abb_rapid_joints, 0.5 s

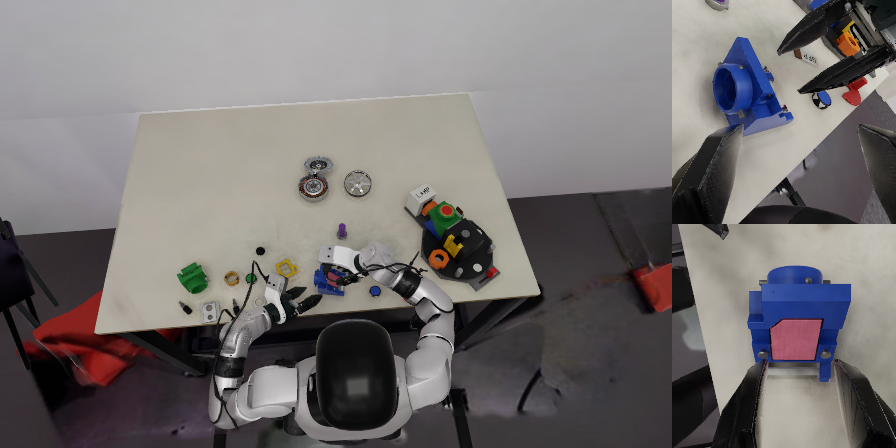R joints -60 -29 46 0 13 64 57, 305 4 64, 9 52 -85, 99 -17 1, 41. L joints 2 37 8 -27 -66 57 -22, 249 80 86, 51 -79 -34, -54 -61 58, 65. Camera -100 35 1049, 49 -3 -87, -5 -100 0
T_ROB_R: MoveAbsJ [-60.1,-28.6,45.8,-0.1,12.8,64.3,56.9], vmax, fine, tool0;
T_ROB_R: g_MoveTo 41.2;
T_ROB_L: MoveAbsJ [2.4,36.6,7.6,-27.1,-65.5,57.0,-21.9], vmax, fine, tool0;
T_ROB_L: g_MoveTo 65.2;

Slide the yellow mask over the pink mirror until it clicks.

T_ROB_R: MoveAbsJ [-57.4,-45.0,41.1,-8.8,16.0,60.4,65.4], vmax, fine, tool0;
T_ROB_R: g_MoveTo 40.3;
T_ROB_L: MoveAbsJ [-15.9,48.3,4.9,-19.1,-69.4,71.7,-20.7], vmax, fine, tool0;
T_ROB_L: g_MoveTo 66.5;
